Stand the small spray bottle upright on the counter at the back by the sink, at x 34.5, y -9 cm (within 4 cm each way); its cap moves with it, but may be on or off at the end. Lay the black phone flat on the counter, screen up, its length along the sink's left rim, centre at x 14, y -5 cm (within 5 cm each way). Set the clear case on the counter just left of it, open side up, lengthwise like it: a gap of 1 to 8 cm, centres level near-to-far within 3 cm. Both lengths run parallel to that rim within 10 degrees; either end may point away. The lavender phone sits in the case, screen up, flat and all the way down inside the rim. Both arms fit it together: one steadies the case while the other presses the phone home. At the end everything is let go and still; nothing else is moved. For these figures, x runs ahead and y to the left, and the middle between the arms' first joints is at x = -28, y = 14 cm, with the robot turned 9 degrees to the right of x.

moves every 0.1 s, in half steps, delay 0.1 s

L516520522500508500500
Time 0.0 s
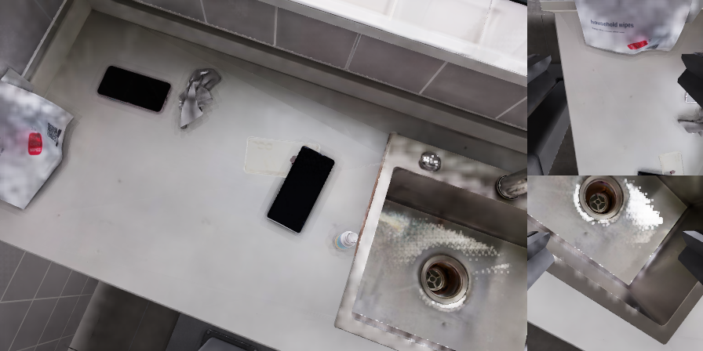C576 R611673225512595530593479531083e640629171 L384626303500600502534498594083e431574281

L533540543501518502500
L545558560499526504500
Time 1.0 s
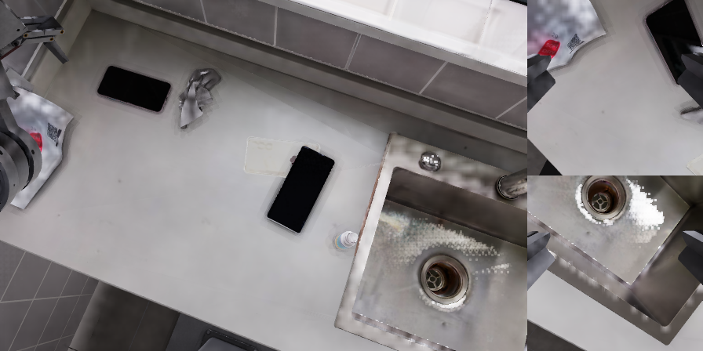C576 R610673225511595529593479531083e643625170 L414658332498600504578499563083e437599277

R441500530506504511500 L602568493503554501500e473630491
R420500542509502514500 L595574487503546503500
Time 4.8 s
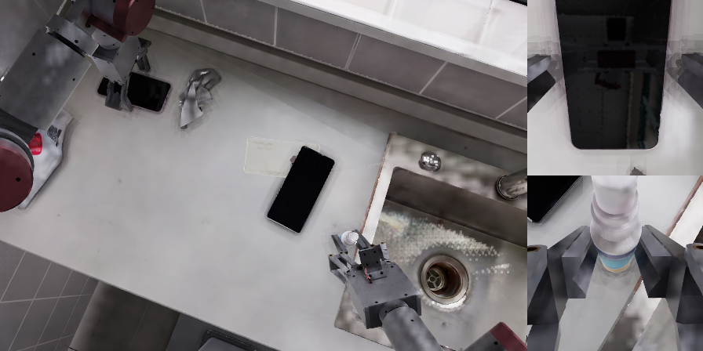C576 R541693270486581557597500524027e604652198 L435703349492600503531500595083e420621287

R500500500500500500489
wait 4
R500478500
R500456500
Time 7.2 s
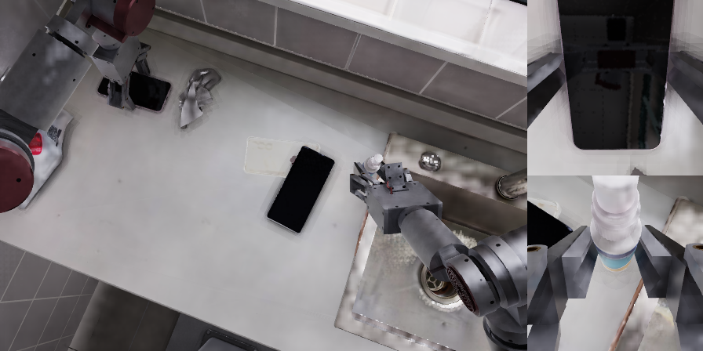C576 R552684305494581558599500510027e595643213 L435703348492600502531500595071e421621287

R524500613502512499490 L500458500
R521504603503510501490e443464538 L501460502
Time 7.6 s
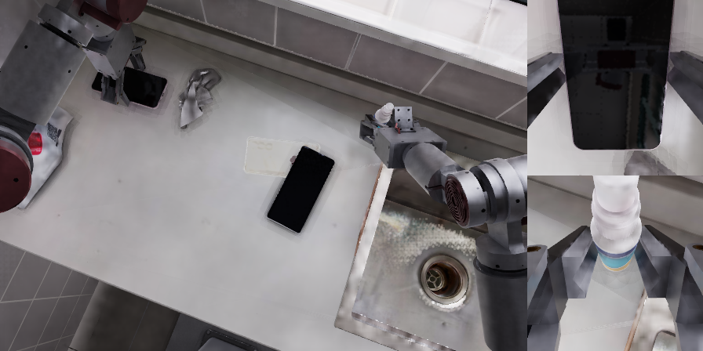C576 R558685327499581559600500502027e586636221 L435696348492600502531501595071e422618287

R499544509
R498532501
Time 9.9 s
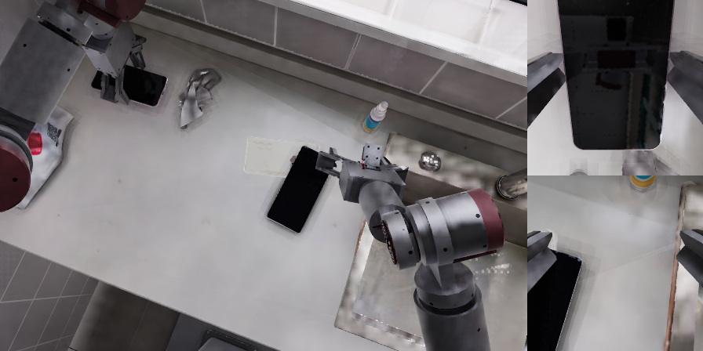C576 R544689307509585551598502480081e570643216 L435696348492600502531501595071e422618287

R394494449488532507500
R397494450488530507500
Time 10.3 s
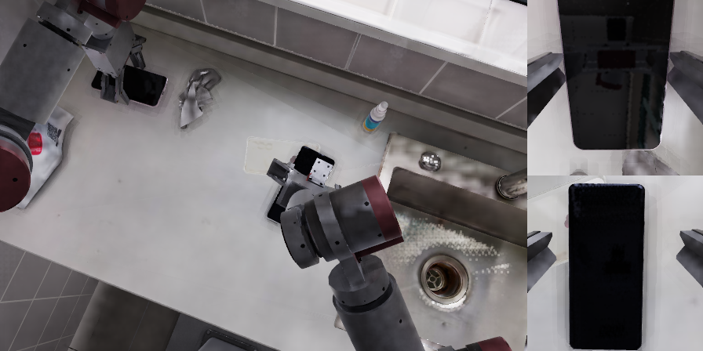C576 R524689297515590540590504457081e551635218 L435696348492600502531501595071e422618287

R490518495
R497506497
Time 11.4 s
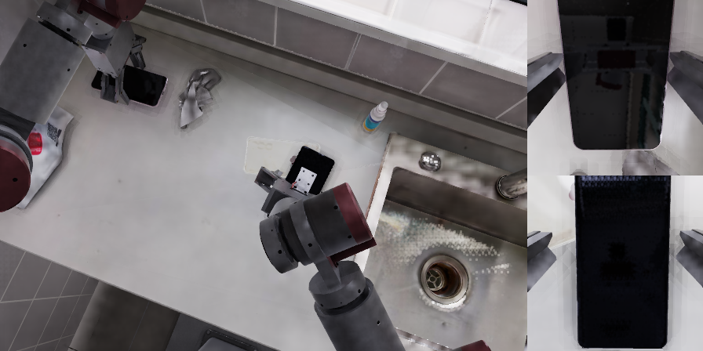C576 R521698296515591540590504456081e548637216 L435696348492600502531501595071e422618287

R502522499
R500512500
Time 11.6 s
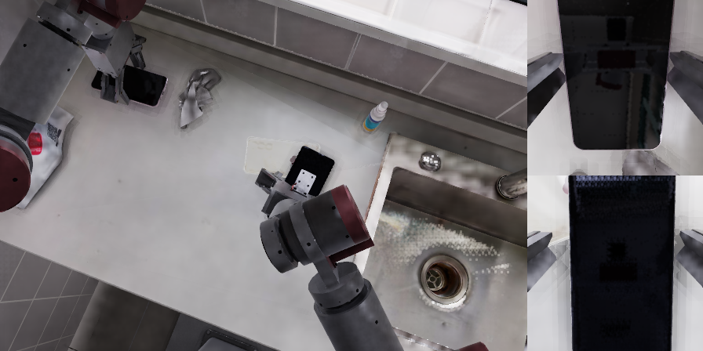C576 R521701296515591540590504456081e548638215 L435696348492600502531501595071e422618287

R500504500
R500500500500500500478
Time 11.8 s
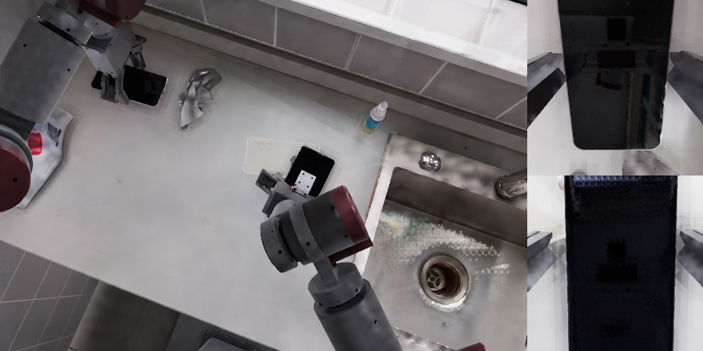C576 R521702296515591539590504456081e548638215 L435696348492600502531501595071e422618287

R500500500500500500478
R500500500500500500484
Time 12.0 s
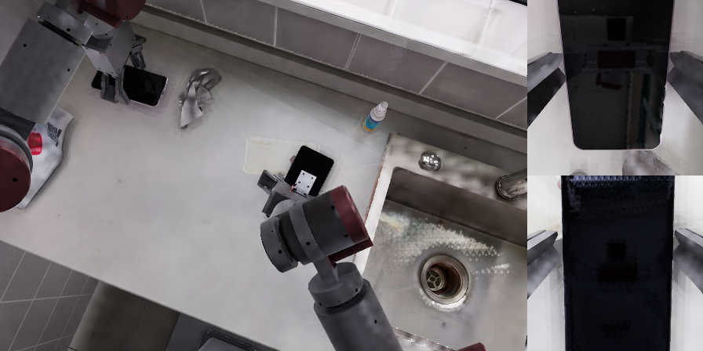C576 R522702296515591539590504456075e548638215 L435696348492600502531501595071e422618287

R500500500500500500488
R500500500500500500488
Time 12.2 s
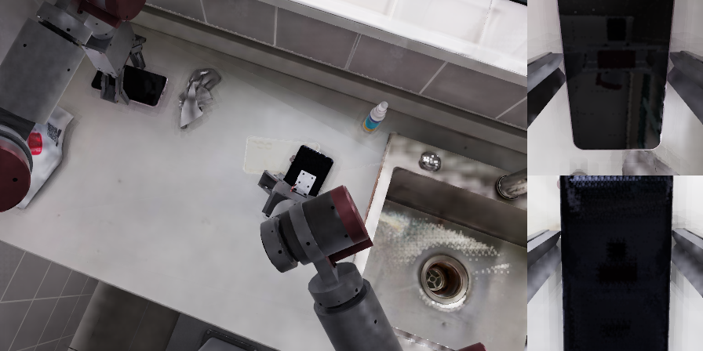C576 R521702296515591539590504456073e548638215 L435696348492600502531501595071e422618287

R500500500500500500488
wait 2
R500478500
R500456500
R501470502
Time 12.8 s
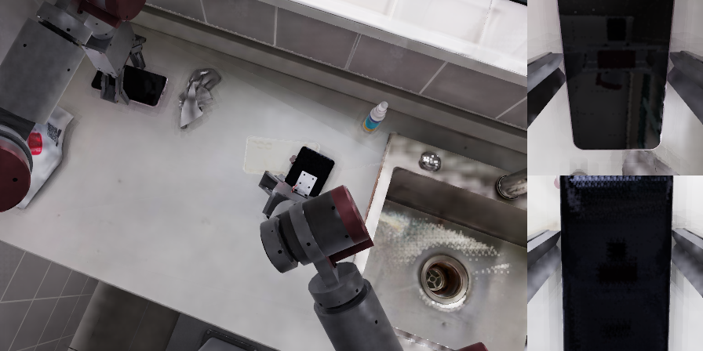C576 R522700295516591539589503455073e548638215 L435696348492600502531501595071e422618287

R499490503
hold
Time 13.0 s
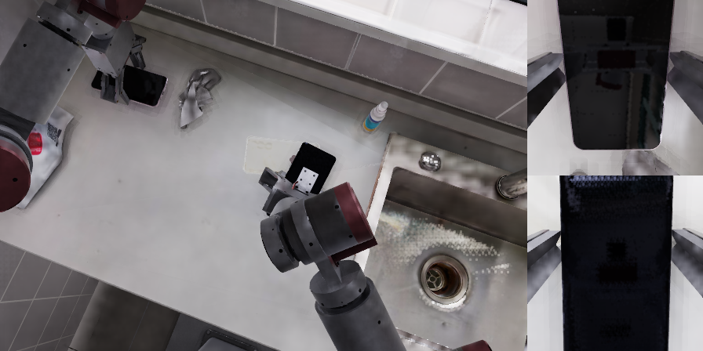C576 R522697296516591539589504456073e548636216 L435696348492600502531501595071e422618287

hold
R516502473496496499490 L513486476501518502490
R530504449492490501490 L527470452501538504490
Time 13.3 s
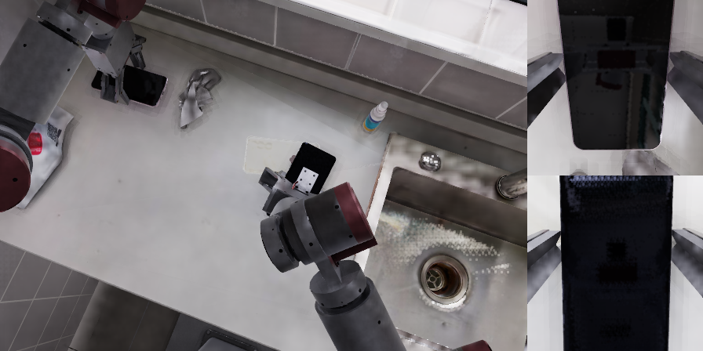C576 R522697295516591539590503456073e549637216 L435695347492600503534500594071e423618286

R543510431490488502490 L542468434501548504490
R547512425489486500490 L547472430503552503490
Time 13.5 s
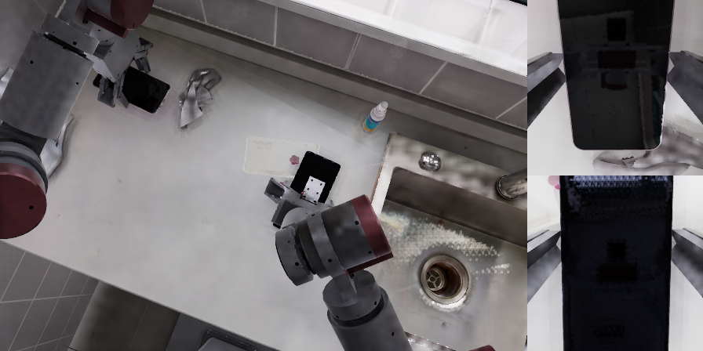C576 R525696289514592537592503461073e553641214 L439690342491599505548500587071e427620281

R538522439491490499490 L554480433503554503490
R530532455492494501490 L559492434501558504490
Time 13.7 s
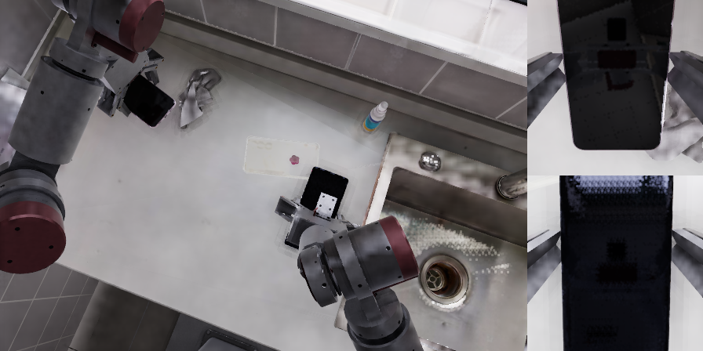C576 R530698282512593535594501465073e557646211 L444687336491599509565499576071e430624275

R514532476 L552502438502558506490
R506528493 L552506445503556503490
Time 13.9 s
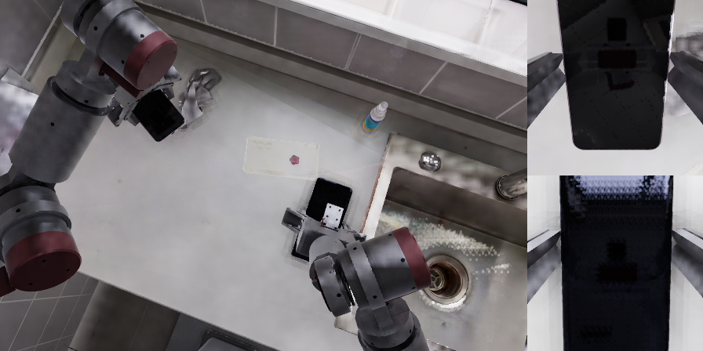C576 R532701278511594532594500467073e560649209 L450686330492599512580499561071e428629273

R501516497500500500514 L555506446503558503490
R499506498500500500510 L555506446503556503490
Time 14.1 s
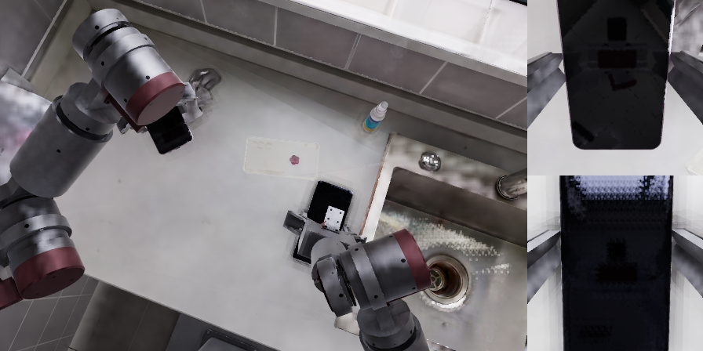C576 R533703278511594532594500467074e560650208 L456686324494599515591499542071e426632271

R500502500500500500508 L557504447503556503490
L557504447503556501490
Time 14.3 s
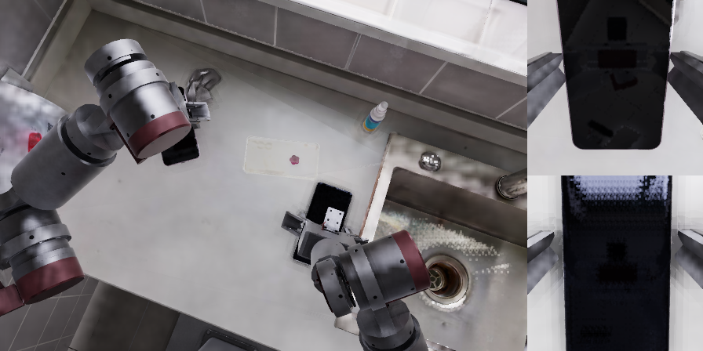C576 R532704278511594532595501467080e560650208 L462686319496598517598500522071e425634270

L555504448503554501490
Re509496507 L557504447504556501490
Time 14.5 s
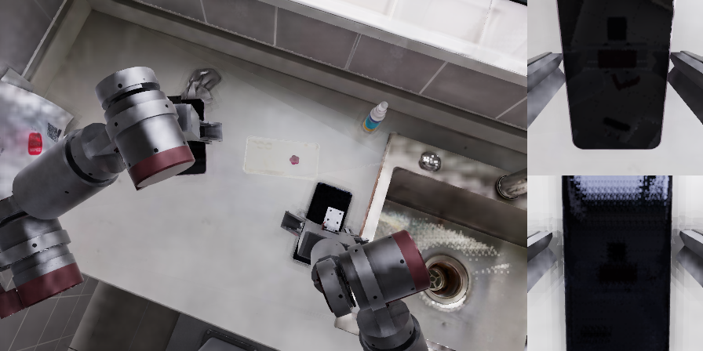C576 R532704278511594532595501467081e561650208 L469686313500598519600500501071e425635269

Re509496507 L555502452504552499490
L548502457502546499490
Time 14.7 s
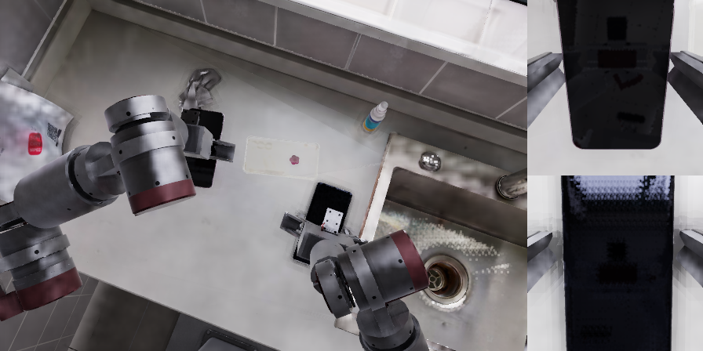C576 R532704277510594532594501467081e561650208 L475686308504598520598501480071e425635268

L527502475500526500490
L508502493
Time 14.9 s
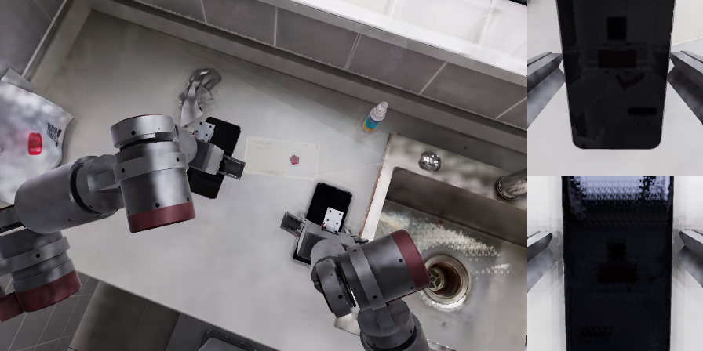C576 R532704277510594532595501467081e561650208 L479686304507598520594501465071e425635268

hold
hold
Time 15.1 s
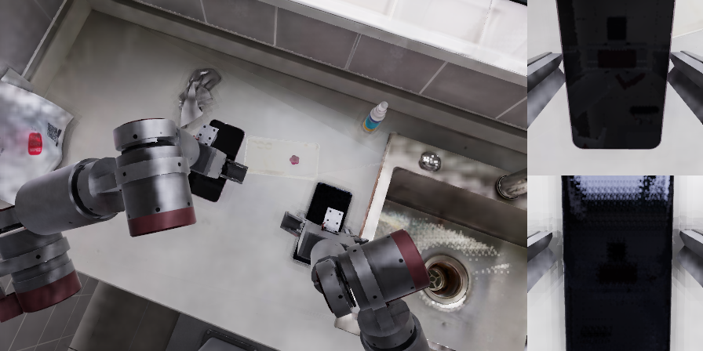C576 R532704278510594532595501467081e561650208 L480686303507598520593500464071e425635268

hold
R499472504502500499500
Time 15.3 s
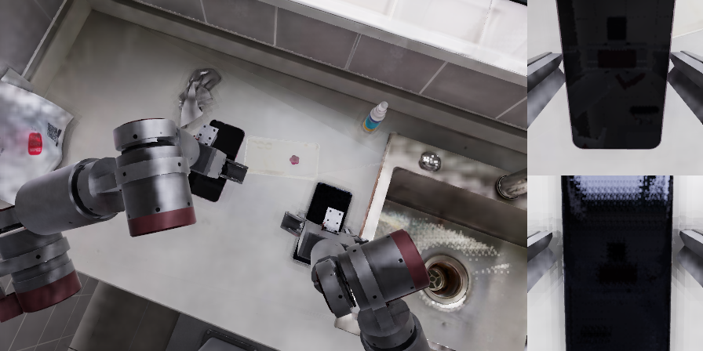C576 R532704278511594532595501467081e561650208 L480686303507598520593500464071e425635268

R500444511504498499500
R492444558521490494500
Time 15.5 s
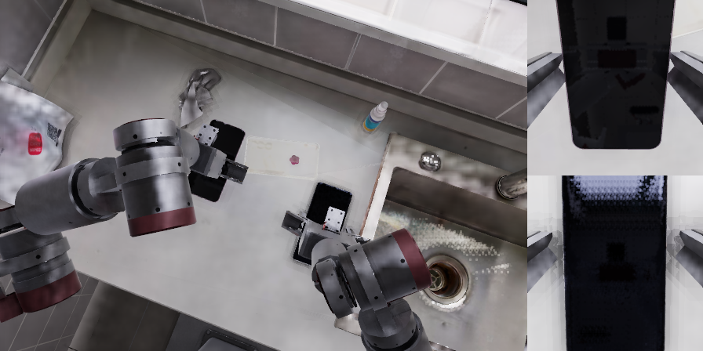C576 R533701278511594533594500467081e562649210 L480686303507598520593500464071e425635268

R483458600538482488500
R483468611543480489500
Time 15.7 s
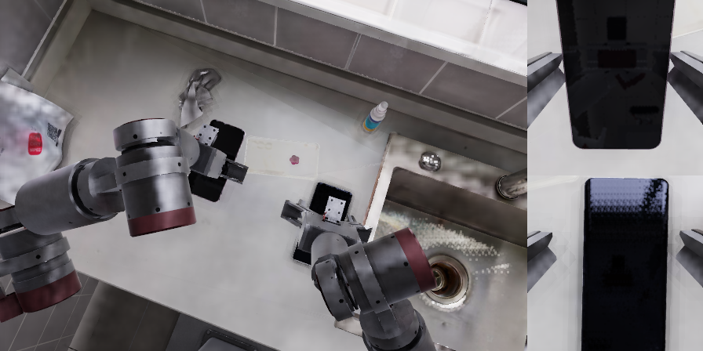C576 R532695286512590543596501472081e562648211 L480686303507598520593500464071e425635268

R482470613545480490500
R489478591537484491500
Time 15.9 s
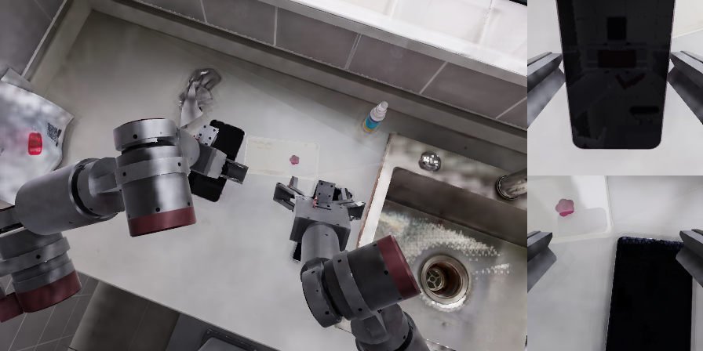C576 R529691298511581558598501480081e563648211 L480686303507598520593500464071e425635268

R491486569528486494500
R496494536514492497500
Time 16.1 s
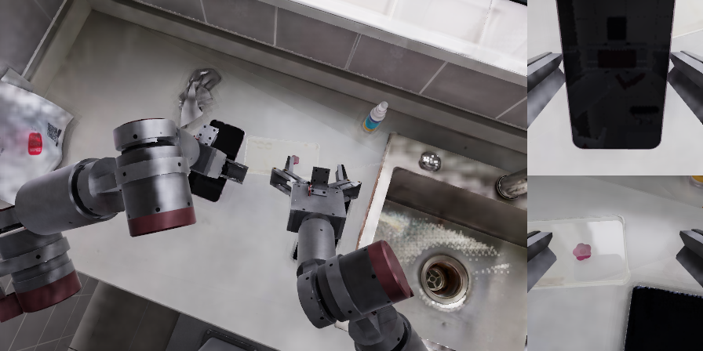C576 R527689307509572569599501486081e565650210 L480686303507598520593500464071e425635268

R503502508
hold
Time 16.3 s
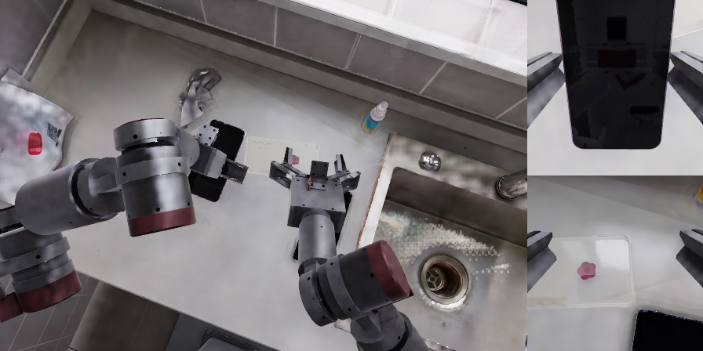C576 R527688310508569571599501488081e566650209 L480686303507598520593500464071e425635268

hold
R508516499500500500479
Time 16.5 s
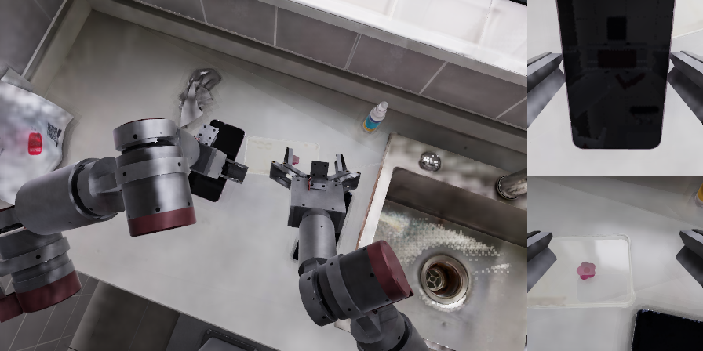C576 R527688310508569571599501488081e566650209 L480686303507598520593500464071e425635268

R519532499500498500479
R523540498500498500464
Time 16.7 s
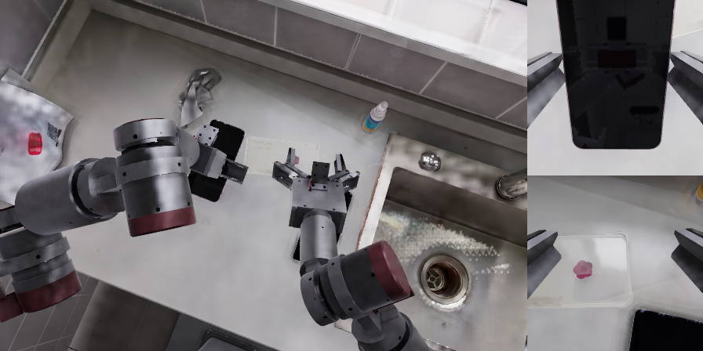C576 R528690310508569572599501488069e567651209 L480686303507598520593500464071e425635268

R523542498500500500477
R512534498498500501473
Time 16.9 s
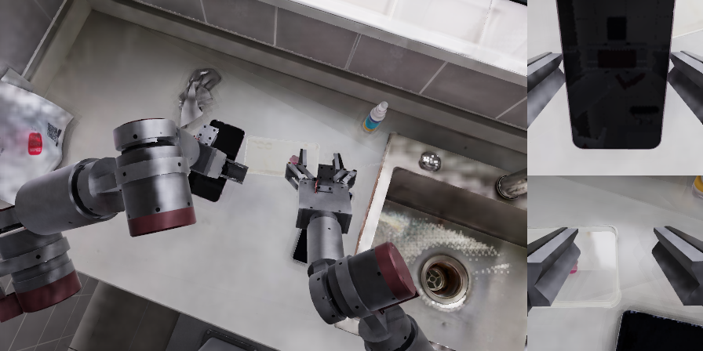C576 R531694310508569572599500489047e569653207 L480686303507598520593500464071e425635268

R504524499498500501486
R500512500500500500466
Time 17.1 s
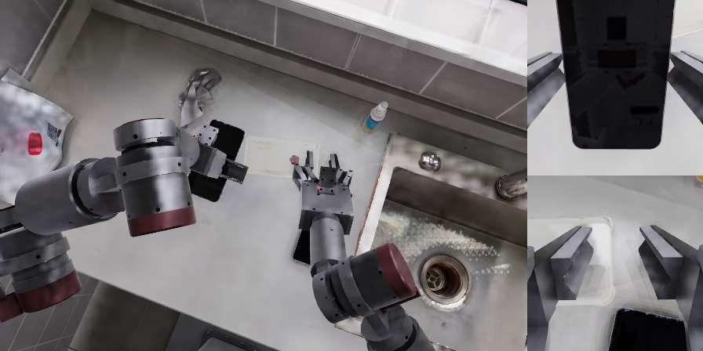C576 R531697310508569572599501489031e570654206 L480686303507598520593500464071e425635268

R499504498500500500473
R499500498500500500485
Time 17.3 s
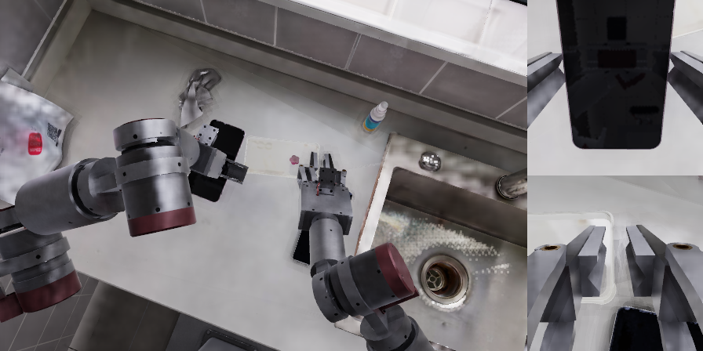C576 R531698310507570571599501489008e570654205 L480686303507598520593500464071e425635268

hold
hold
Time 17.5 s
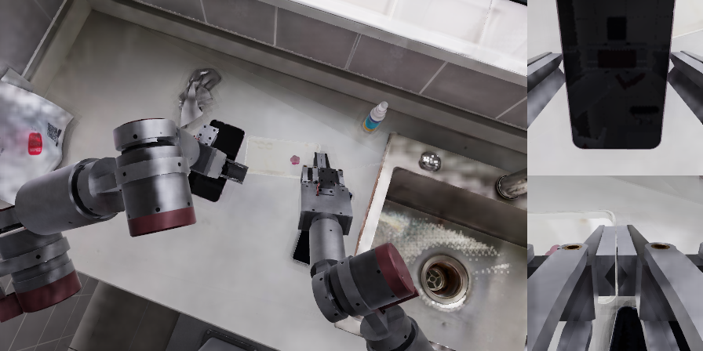C576 R531698310507570571599501489001e570654205 L480686303507598520593500464071e425635268

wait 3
R500482500
R500460500
R501470502
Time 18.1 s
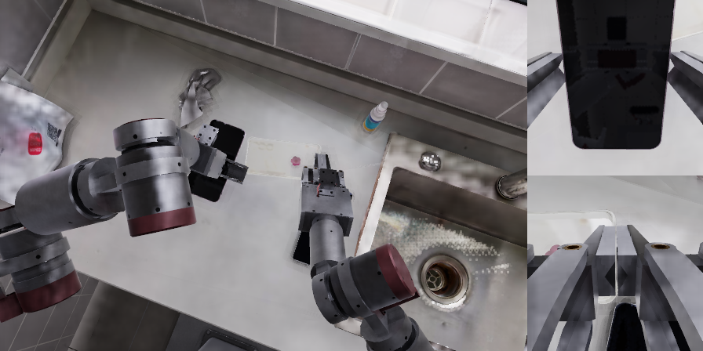C576 R532697309508570571599500489001e570654206 L480686303507598520593500464071e425635268

R501490502
hold
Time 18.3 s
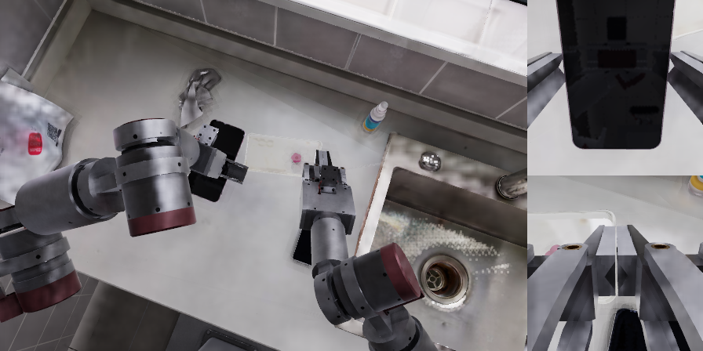C576 R532694310508569571599501489001e570653207 L480686303507598520593500464071e425635268

hold
R485498499500480500499
R469500496500458500500
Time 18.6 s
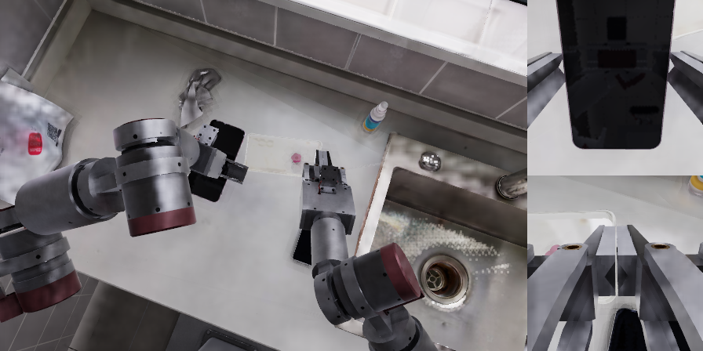C576 R530693310505570572600500492001e571653207 L480686303507598520593500464071e425635268

R469504492500452500499
R471502491500452500499
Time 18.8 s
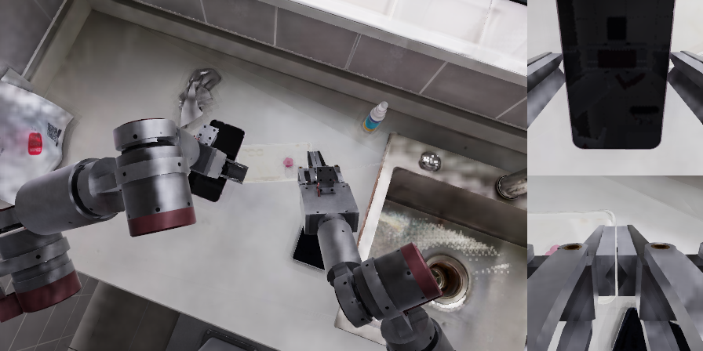C576 R526693309493570572600500510001e577654206 L480686303507598520593500464071e425635268

R469502492499450503499
R470500494499450503499
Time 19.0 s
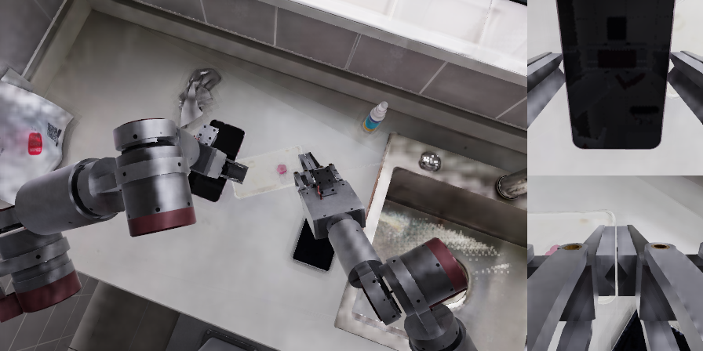C576 R522694308479570569596499529001e584654205 L480686303507598520593500464071e425635268

R471498496499452503499
R468498495499452503499
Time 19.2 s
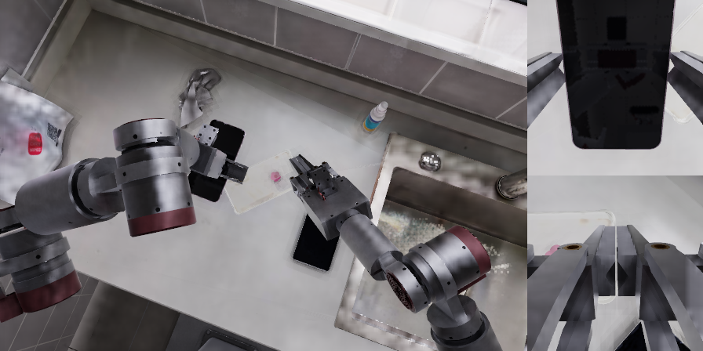C576 R518694307466570563588500548001e589652206 L480686303507598520593500464071e425635268

R466496495499452503499e511482517
R466496493499452503499e492478524
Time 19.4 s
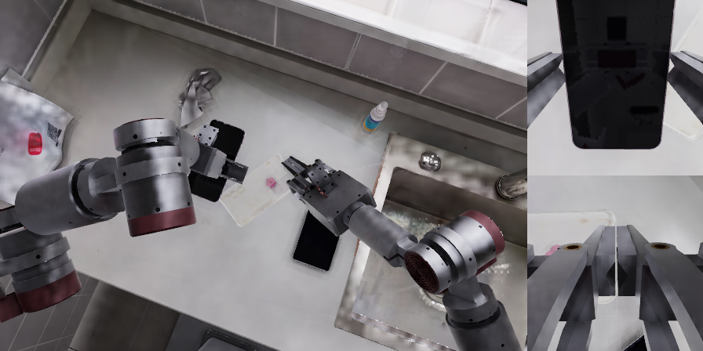C576 R515694306455570555577499564001e592650208 L480686303507598520593500464071e425635268

R461496491499450503499
R459494494497450503499
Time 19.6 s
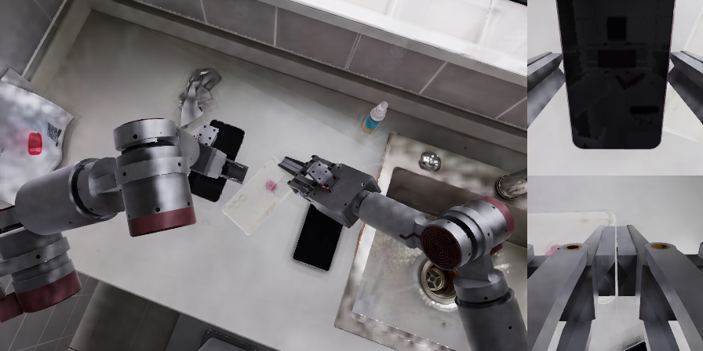C576 R513695305445570546563499577001e591647211 L480686303507598520593500464071e425635268

R462502495497456503499
R468512495499462503499
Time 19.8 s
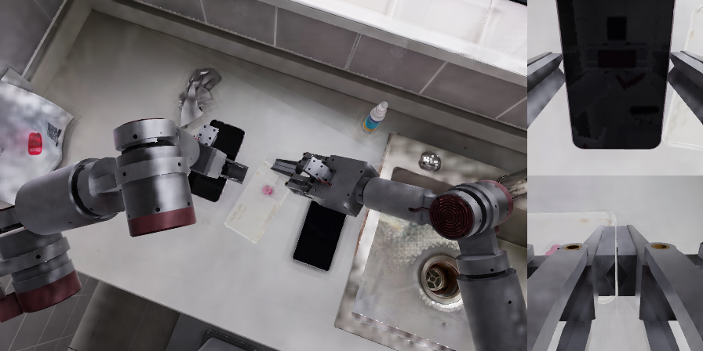C576 R509695304438570534548499588001e588643215 L480686303507598520593500464071e425635268

R478514497499480503499
R487516500
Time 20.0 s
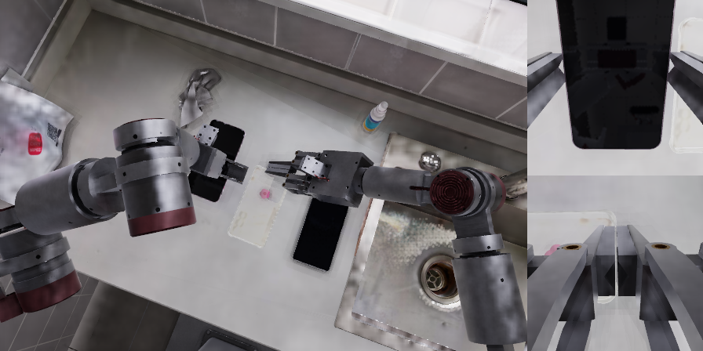C576 R506697304433570526536500593001e584640219 L480686303507598520593500464071e425635268

R496510499500500500523
R500504500500500500523e490506495
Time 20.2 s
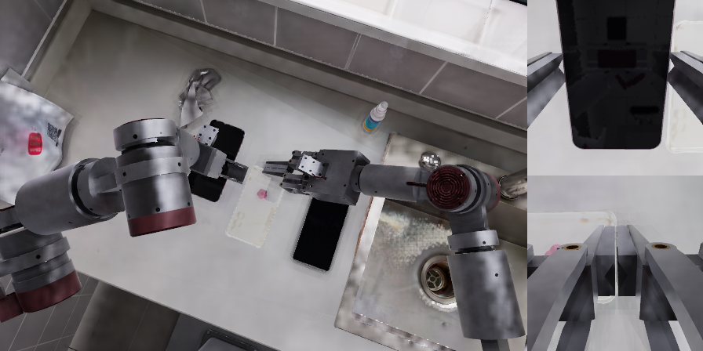C576 R505698304433570525536500593003e582639220 L480686303507598520593500464071e425635268

R500502500500500500517e490504497
hold
